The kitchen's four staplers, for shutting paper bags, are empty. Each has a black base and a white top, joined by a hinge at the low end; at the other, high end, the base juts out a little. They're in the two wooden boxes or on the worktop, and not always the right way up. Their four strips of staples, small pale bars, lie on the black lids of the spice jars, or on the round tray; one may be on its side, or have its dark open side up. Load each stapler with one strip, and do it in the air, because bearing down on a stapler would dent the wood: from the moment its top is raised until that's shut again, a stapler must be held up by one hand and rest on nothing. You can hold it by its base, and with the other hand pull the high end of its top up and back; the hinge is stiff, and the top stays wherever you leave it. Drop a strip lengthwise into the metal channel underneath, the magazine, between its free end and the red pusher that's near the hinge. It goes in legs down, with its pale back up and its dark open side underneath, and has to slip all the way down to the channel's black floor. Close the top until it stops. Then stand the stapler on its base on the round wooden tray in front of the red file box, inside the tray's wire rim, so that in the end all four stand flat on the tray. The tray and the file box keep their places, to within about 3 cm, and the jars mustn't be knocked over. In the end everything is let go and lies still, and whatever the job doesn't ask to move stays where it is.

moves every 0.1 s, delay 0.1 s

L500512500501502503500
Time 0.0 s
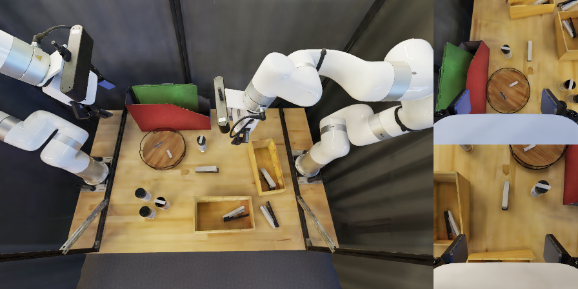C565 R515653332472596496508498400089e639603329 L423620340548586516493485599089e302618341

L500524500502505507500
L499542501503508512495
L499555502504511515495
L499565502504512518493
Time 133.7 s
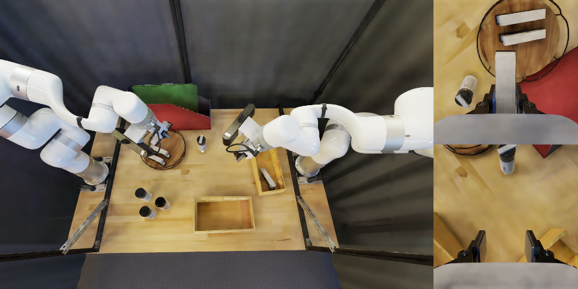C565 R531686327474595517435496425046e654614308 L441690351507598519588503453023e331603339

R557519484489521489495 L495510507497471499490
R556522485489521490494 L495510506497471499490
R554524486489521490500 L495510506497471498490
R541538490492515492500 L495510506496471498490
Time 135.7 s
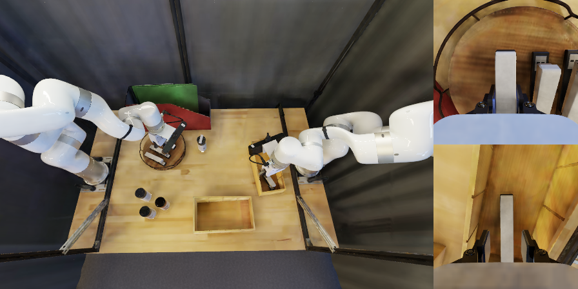C565 R563725317500600501408500460039e661618310 L433735360500600500546500589023e361600328

L498513500
L499507500500500500514
L499502499500500500508
L500500499500500500506
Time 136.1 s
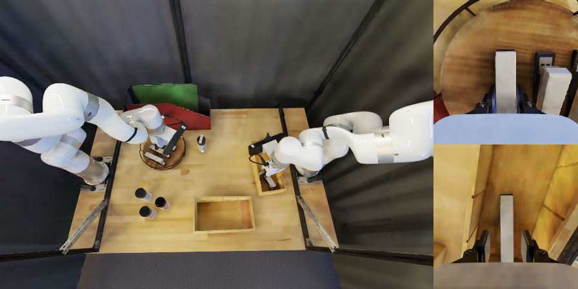C565 R563725317500600501408500460039e661618310 L433738360500600500546500589030e365601327

L500500500
hold
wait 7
R505502490
R509504480
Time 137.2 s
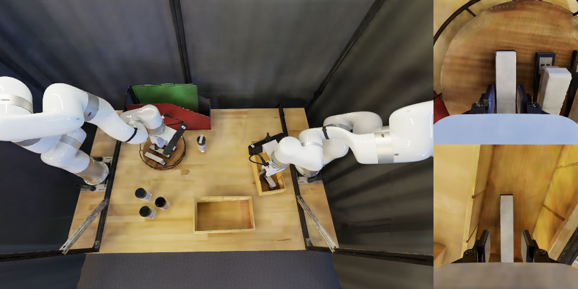C565 R564725315500600500408500461039e662618311 L433738360500600500546500589030e364601327

R511507476 L500491500
R513511473 L500482500
R509516485 L502472501
R504519498 L503467501
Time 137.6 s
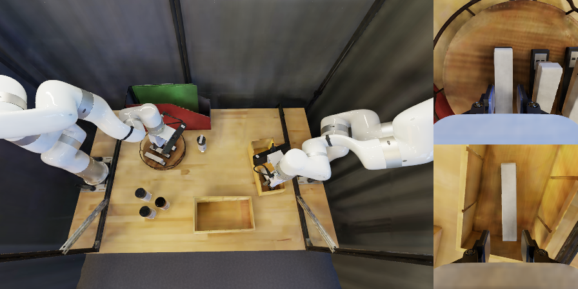C565 R567729306499600500408499460039e663618314 L431732360498600500547500588030e358600329

R504518501 L505457501
R504515501 L504449500
R503508501500499499461 L512446493499499495500
R503503501500499499461 L517449486498498493500
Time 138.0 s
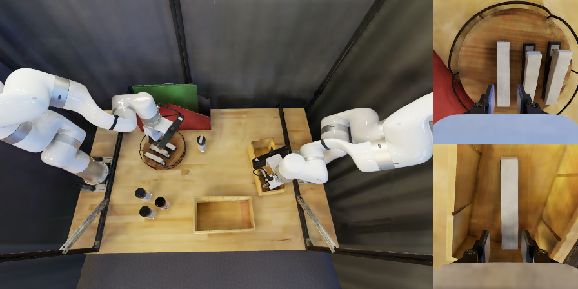C565 R568735306500600500409500459026e658614315 L432714359500600499545501589030e343600331

R500500500500500500475 L523459477497498491500
R500500500500500500480 L528468470496497489500
R501500500500500500480 L528477466495496489507
R500500500500500500480 L529482464495496489507
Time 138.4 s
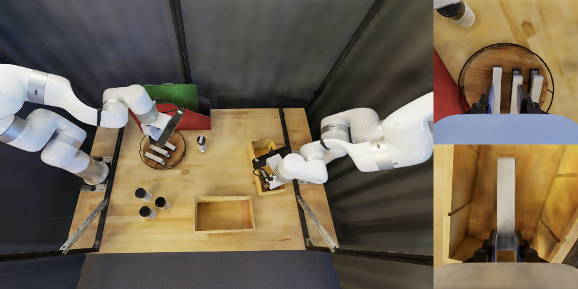C565 R568735306500600500409500459021e658614315 L443700347515599494539500592032e335601333

R500497501 L528485464496496489508
R500494500 L526487464495496489505
R498487500 L525488465495497490506
R498482499e520516496 L525488466496496490500
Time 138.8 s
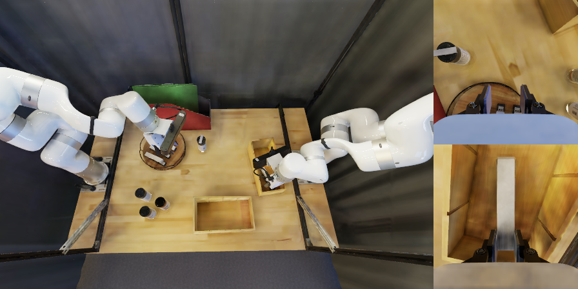C565 R569733307501600501409502459021e661617315 L456693332532594488533501595041e334601333

R496471499e527523496 L524489466496496490505
R496463499 L523490467496497491500
R494454498 L522491469496497492505
R494448498 L522491470496497492500
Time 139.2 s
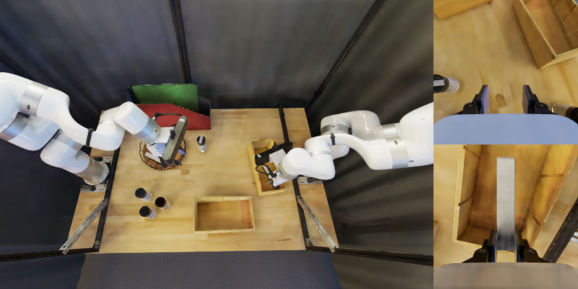C565 R570719307502600501409503459021e670625313 L467688318547587484526503596046e337601333

R493446497499501503490 L521491471496497492505
R493446496499502502490 L520492472497497492500
R485451495498510502490 L518493474497497493500
R477456493497518503490 L516494476497498494500
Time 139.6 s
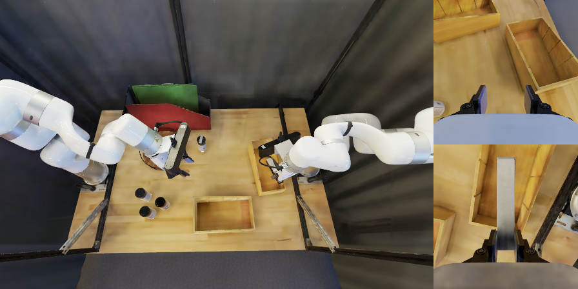C565 R567698306501600500406501467021e671628310 L476683306558579482521506598051e342600330

R471470492496524502490 L515494479498498495500
R466482491496529502490 L514495481498498495500
R467488492496529501490 L512496484499499496500
R467487491497529502490 L508498488499499497500
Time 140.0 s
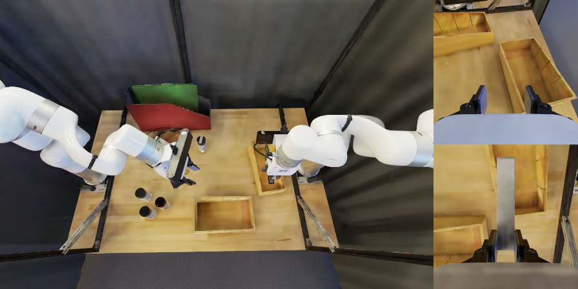C565 R554689303497600494401498510021e662623302 L482681299565574482519508598051e347599328

R468487491497529501490 L507497491499499497505
R468487491496528501490 L505499493499499499505
R467488491496529501490 L504499494
R467488491497529501490 L504498495500500499500
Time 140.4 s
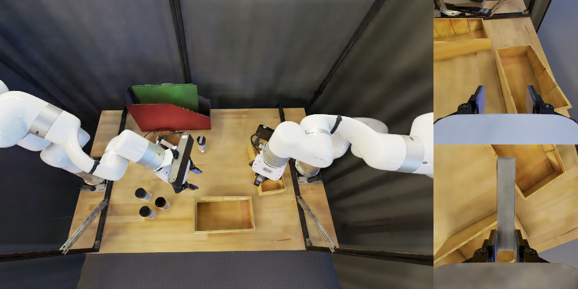C565 R540683300492599491417499556021e651620295 L484680295567572482517509598055e349599326

R467488491497529501490 L503498497
R467487491497529502490 L502499498500500499500
R467487491497528502490
R467487491497528501490
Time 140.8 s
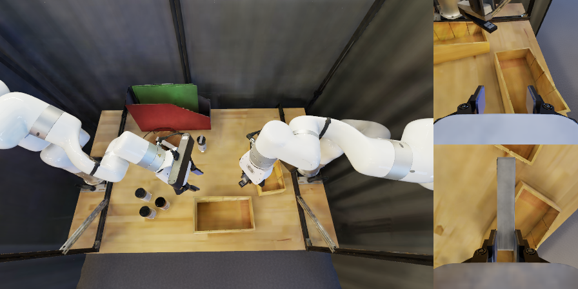C565 R526678297486599491452502588021e640618290 L485679295568571482518509598055e350599326

R467488490497529501490
R467488489497529502490
R466487490497528502490
R465487491497527501490
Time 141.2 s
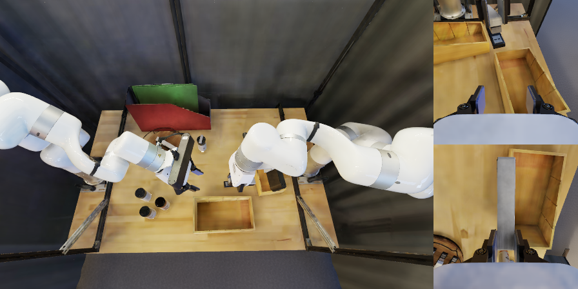C565 R511673294480598493499507600021e629619285 L485679295568571482518509598055e350599326

R464488495498518501490
R463489498499509501490
R464490501500503501490
R467491501
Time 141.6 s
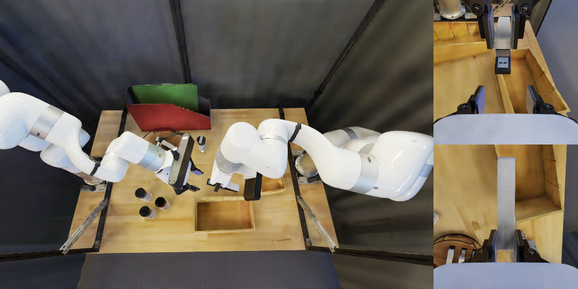C565 R496669295478597495518509598021e615619285 L485679295568571482517509598055e350599326

R473493500
R477494500
R488497498 L500500500500500500460
R497499497 L500500500500500500460
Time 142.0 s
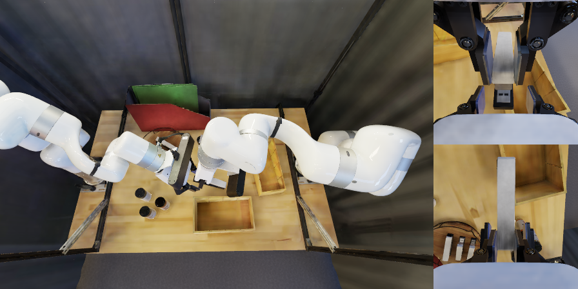C565 R487667296478597495517509598021e606618287 L485679295568571482517509598044e350599326

L500500500500500500460
L500500500500500500475
L500500500500500500478
L500500500500500500478
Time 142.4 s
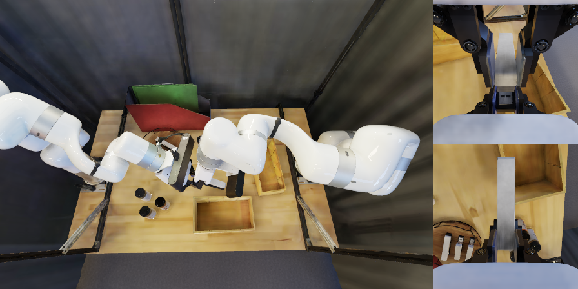C565 R487667295478597495517509598021e609618286 L485679294568571482518509598023e350599326

L500500500500500500478
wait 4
R506491499500501504508
R512483499501501509500
R518482501502502512500 L499502501
R522483502502502512500 L499502502
R525486501503502512500 L500501502
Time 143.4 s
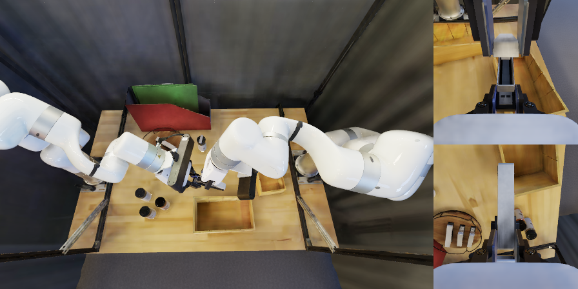C565 R493659294462592498517509598021e622621283 L485679294568571481518508598023e350599326

R526489501503503513500 L501500502
R528493500503502513500
R529497500502502512500
R529502499502502512500
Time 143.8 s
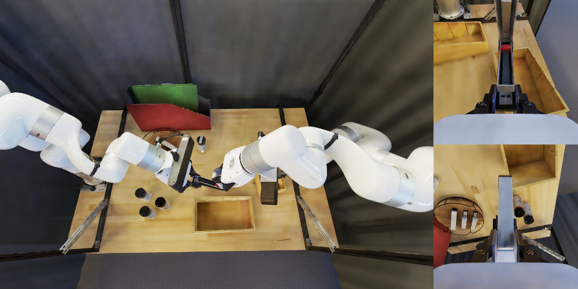C565 R504655292444583501517510598021e642631278 L485679294568571481518508598023e350599326

R529505498503502513500
R526508499503502511500
R522509500503502509500
R512506501501501504514
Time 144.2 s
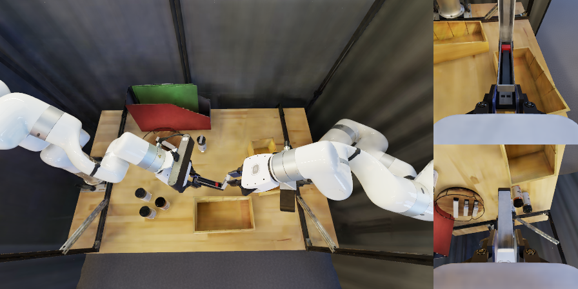C565 R514657291431572505517509598021e657644277 L485680294568571482518508598023e350599326

R503503502501500501514
R500501502500500500510
R500502502
hold
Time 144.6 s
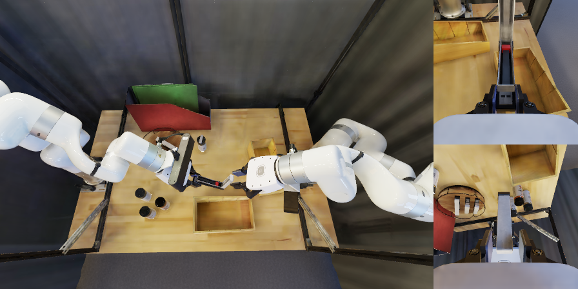C565 R515657291430572505517509598034e660648277 L485680295568571482517509598023e350599326

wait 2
R506490500
R512480500
R515475516
R517478535
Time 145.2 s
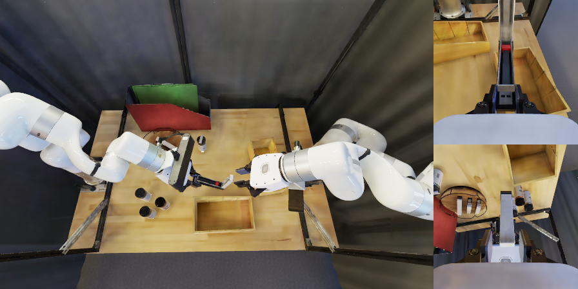C565 R520651293431572506516508598034e660647278 L485680294568571482517509598023e350599326

R510493551496508498500
R503507559493514496500
R495518552490520492500
R490523541488526490500
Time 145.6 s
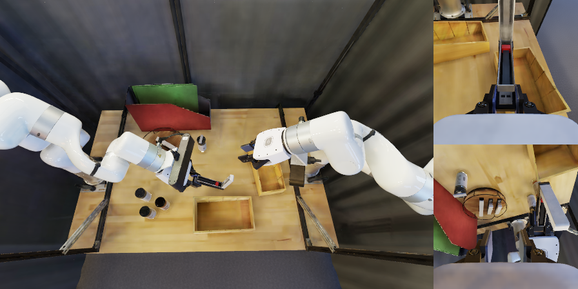C565 R522653316438577512537516592034e655643277 L485680294568571482518509598023e350599326

R487523535489526489500
R487523533489526489500
R486523533488526490500
R486523532488525489500
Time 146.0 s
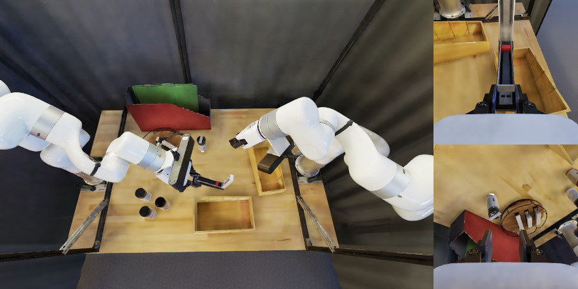C565 R516663332458589519574521564034e635635273 L485680294568571482518509598023e350599326

R487524532488525489496
R486523531488525490500
R486523531488525489500
R485523531488525489500
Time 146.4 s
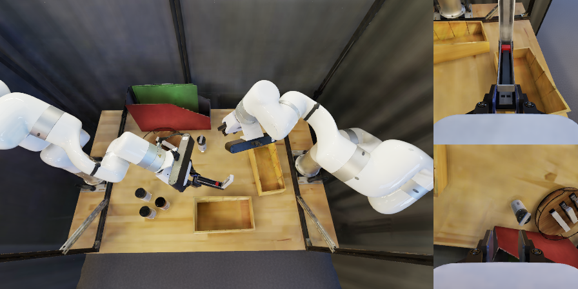C565 R512674347481597515596516524031e611626279 L485680294568571482518509598023e350599326

R481527532488524490500
R479532533488524490500
R474540528491517492500
R469546523494509495500
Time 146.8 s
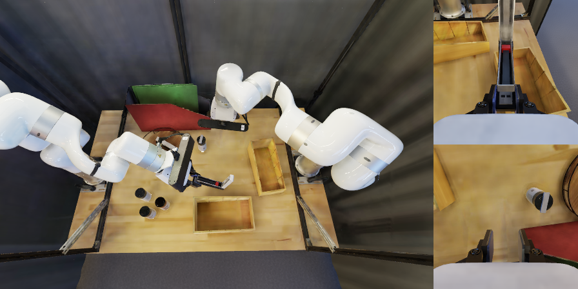C565 R504687364497600503599503486031e588621292 L485680294568571482518509598023e350599326

R470547515497504497500
R472545512
R479534507
R487523505
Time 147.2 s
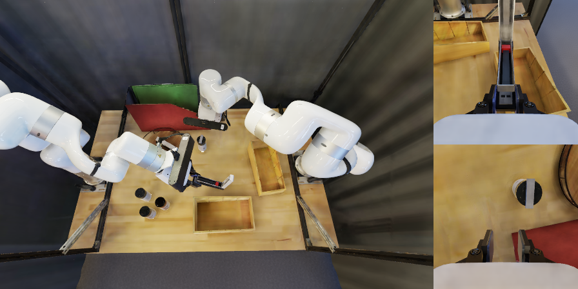C565 R493705370500600500598500482031e574625300 L485680294568571482518509598023e350599326

R493510501
R498503500
hold
hold
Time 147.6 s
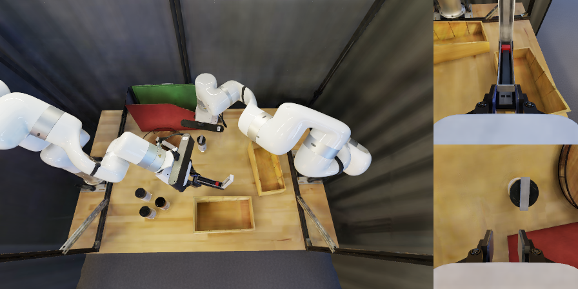C565 R491707371500600500598500482031e571627301 L485680294568571482518509598023e350599326

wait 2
R493503490
R486505481
R480510471
R476514467
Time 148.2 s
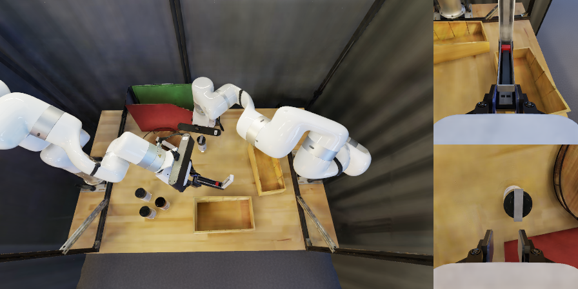C565 R485709364499600500598501481031e570629299 L485680294568571482518509598023e350599326

R485520478
R495522492
R500513500
R501504500
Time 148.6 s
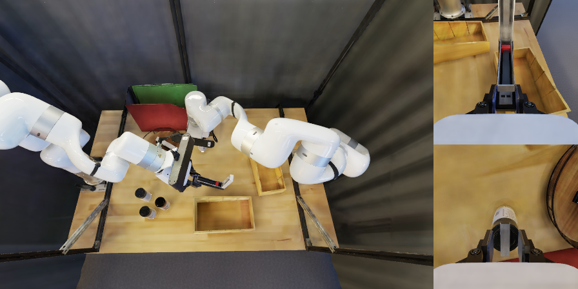C565 R481716358500600500598500483031e568633297 L485680294568571482518509598023e350599326

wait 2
R500500500
R500501500
R500502500
R500502500
R500502500
R500503500
R501503501
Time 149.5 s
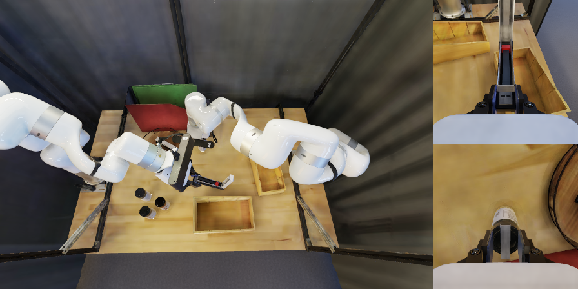C565 R481717358499600500598501483031e568634297 L485680294568571482518509598023e350599326

R501502501
R500502500
R500502500
R500502500
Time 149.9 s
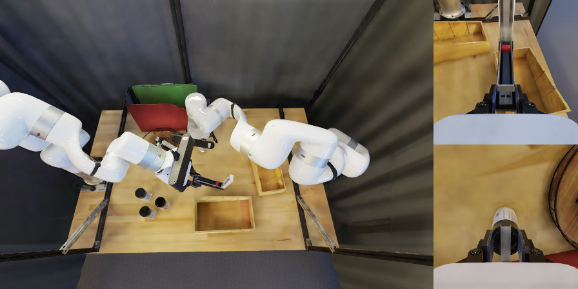C565 R481718358500600500598500483031e568634297 L485680294568571482518509598023e350599326

R500502501
R500502501
R500502500
R500502500
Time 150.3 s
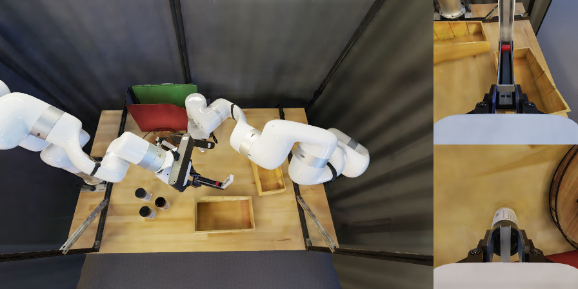C565 R481719358500600500598501482031e567634297 L485679294568571482518509598023e350599326

R501502500
R500500500
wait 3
R501500500
R502499500
R501499500500500500470
R500499500500500500470
R500500500500500500482
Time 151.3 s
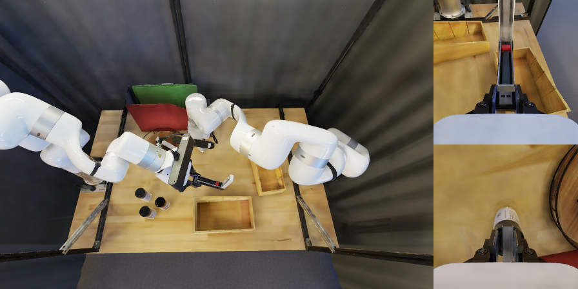C565 R482718358500600500598500482012e568634297 L485679294568571482518509598023e350599326

R500500500500500500490
R500500500500500500490
R500500500500500500490
R500490500
R500481500
R509469500500493501490
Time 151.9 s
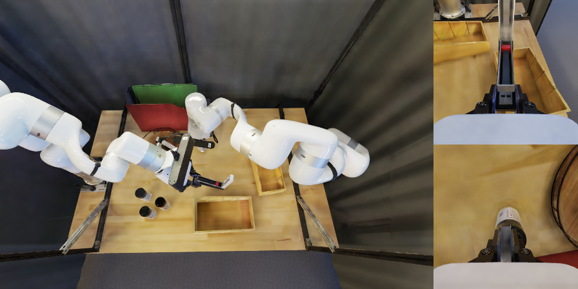C565 R482715358500600500598500482012e570632297 L485679294568571482518509598023e350599326

R520463499500485500490
R533460499499478501490
R542460499499472501490
R538463490500471503490
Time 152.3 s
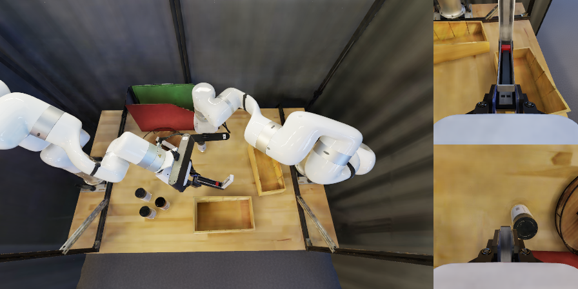C565 R495699356501600501598499520012e582623295 L485679294568571482518509598023e350599326

R529464484501472505490
R517467473503472507490
R506468467504472509490
R502469461504472509490
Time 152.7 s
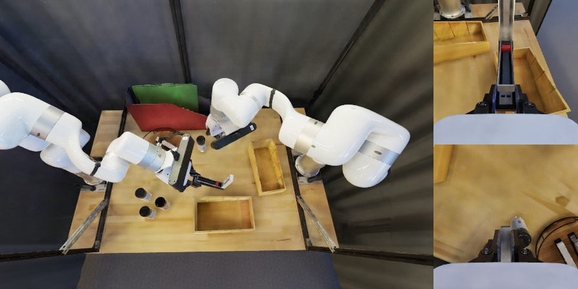C565 R502685343490599503578506562012e602616291 L485679294568571482518509598023e350599326

R499469462504473510490
R499469461504472511490
R499469460505471511490
R497471455504474510490
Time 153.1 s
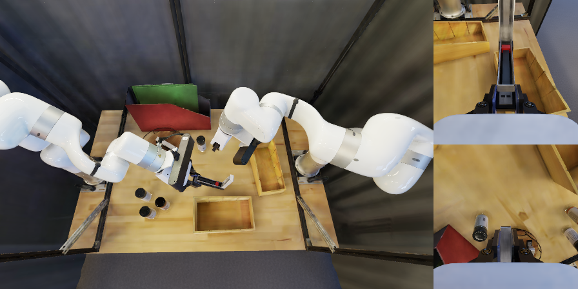C565 R501671325473596502540510591012e618616287 L485679294568571482518509598023e350599326

R496472449504477508490
R493481445503486505490
R489489441501494503490
R489503454501496501490
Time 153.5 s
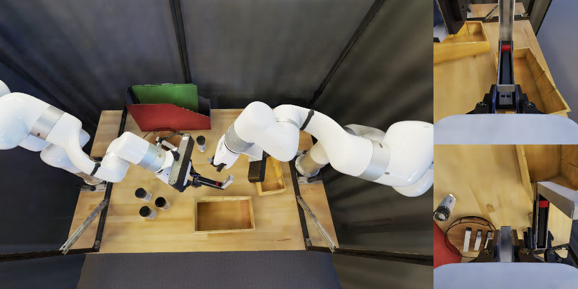C565 R498663302465594498519509598012e625617286 L485679294568571482518509598023e350599326

R489512469
R492515487
R495514495
R498508500
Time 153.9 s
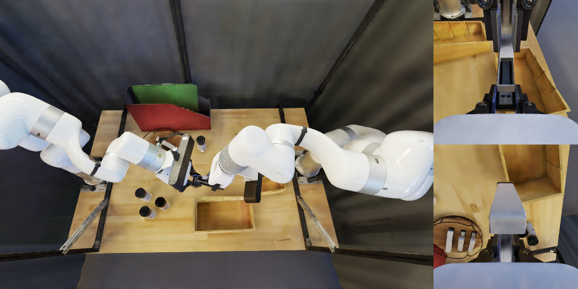C565 R495668294464593498517509598012e624619284 L485679294568571482518509598023e350599326

R500503500
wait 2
R500501500
R499503500
R499503500
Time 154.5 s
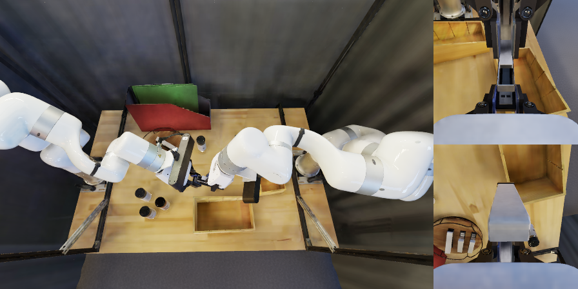C565 R494669294465593498517509598012e623619284 L485679294568571482518509598023e350599326

R500502500
R500502500
R499503500
R499503500
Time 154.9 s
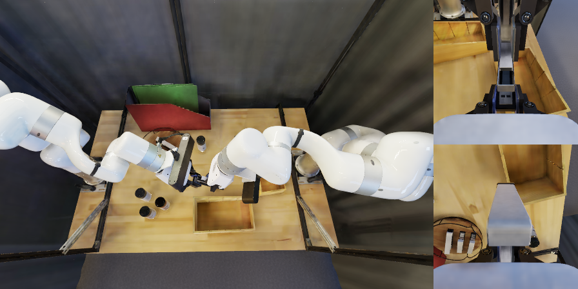C565 R494670294465594498517509598012e623619284 L485679294568571482518509598023e350599326

R499503500
R499503500
R499503500
R499503500
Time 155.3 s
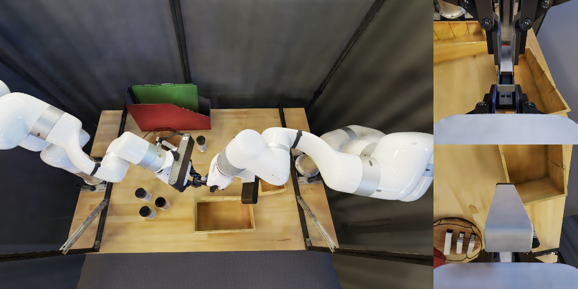C565 R494671294465594498517509598012e623619284 L485679294568571482518509598023e350599326

R499503500
R499503500
R500503500
R500500500
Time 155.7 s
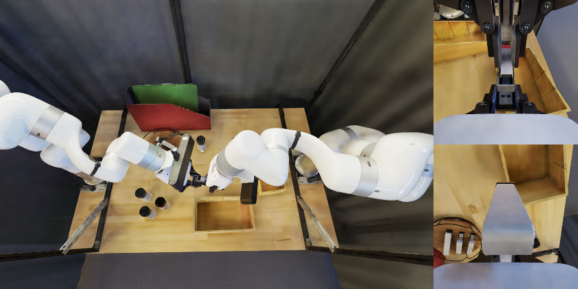C565 R493672294464593498517509598012e622619284 L485680294568571482518509598023e350599326

R500500500
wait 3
R500500500500500500514
R500500500500500500510
R500501500500500500508
hold
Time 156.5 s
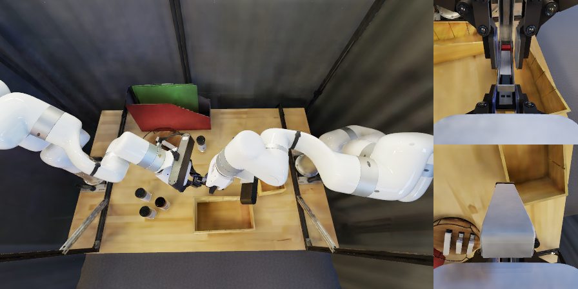C565 R493672294465594498517509598021e622619284 L485679294568571482518509598023e350599326

hold
hold
hold
R502490501
R504480501
